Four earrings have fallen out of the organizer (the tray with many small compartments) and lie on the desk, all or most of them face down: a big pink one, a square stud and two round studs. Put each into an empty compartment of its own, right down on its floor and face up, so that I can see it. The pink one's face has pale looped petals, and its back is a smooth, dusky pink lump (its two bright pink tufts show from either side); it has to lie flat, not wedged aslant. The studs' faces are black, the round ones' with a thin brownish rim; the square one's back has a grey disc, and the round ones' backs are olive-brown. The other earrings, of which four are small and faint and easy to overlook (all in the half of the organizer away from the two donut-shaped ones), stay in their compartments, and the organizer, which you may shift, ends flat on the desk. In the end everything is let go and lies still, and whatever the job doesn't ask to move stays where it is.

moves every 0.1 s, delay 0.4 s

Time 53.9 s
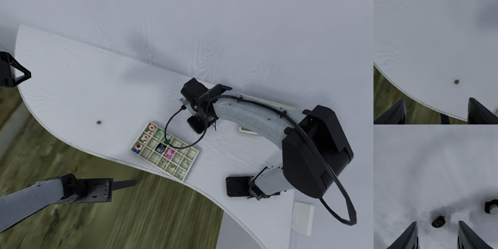C573 R523663299498600501576501564034 L406592306499589545600500502054

R505511496497500497495
R505511496497500497494
R505511496497500497494
R504510496498500498494
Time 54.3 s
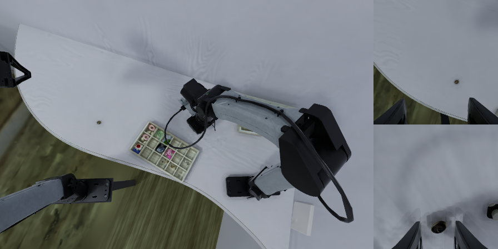C573 R523664299498600501576501565029 L406592306499589545600500502054

R503505498499500499494
R501502500500500500494
R501501500500500500494
R501501500500501500494
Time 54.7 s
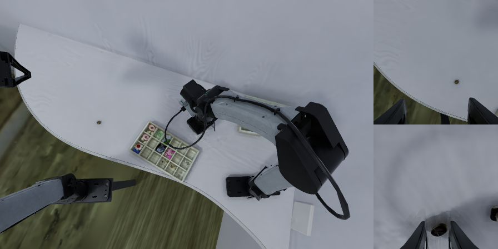C573 R524666298500600499576501565020 L406592306499589545600500502054

R501501499499501500495
R501501499499501500495
R501501499499501500495
R501501499499501499495
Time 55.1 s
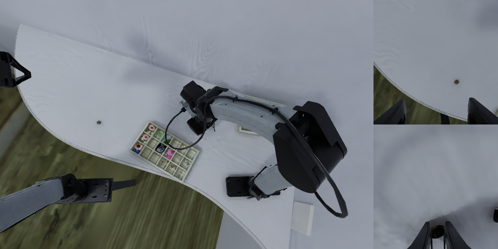C573 R524666298500600499576501565013 L406592306499589545600500502054

R501501499500501499507
hold
hold
hold
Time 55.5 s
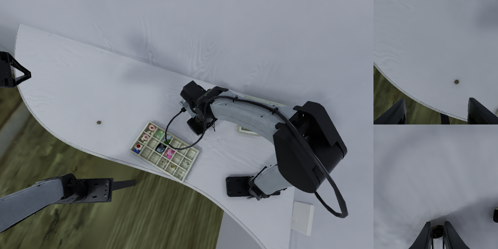C573 R524666298500600499576501565012 L406592306499589545600500502054

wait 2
R500492497499499500500
R500482495
R495469479499493499500
R490456465500488500500
R483455458502484502500
R483462457502483503500
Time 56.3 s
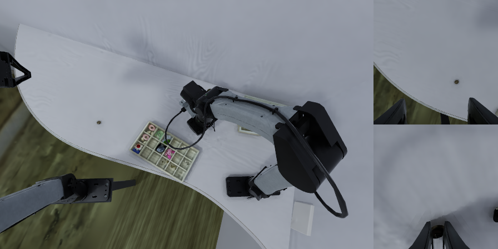C573 R524666298500600499576501565012 L406592306499589545600500502054

R487474460501485502500
R493483470500490500500
R495489473500492500500
R496491476500493501500
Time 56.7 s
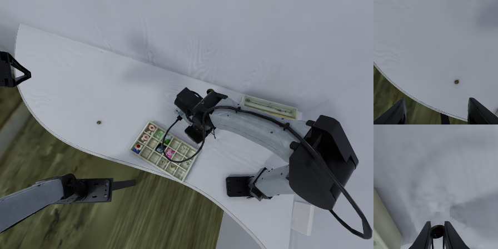C573 R521658288501600498567501574012 L406592306499589545600500502054

R496492477501493502500
R496491482501494502500
R496494489501497503500
R496497494501498503500
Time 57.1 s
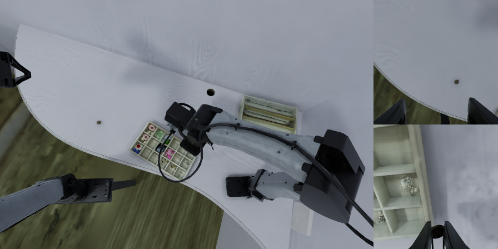C573 R517656278502600498557501582012 L406592306499589545600500502054

R497500495501499503500
R494500496502498504500
R493500496502498504500
R492501497502498504500
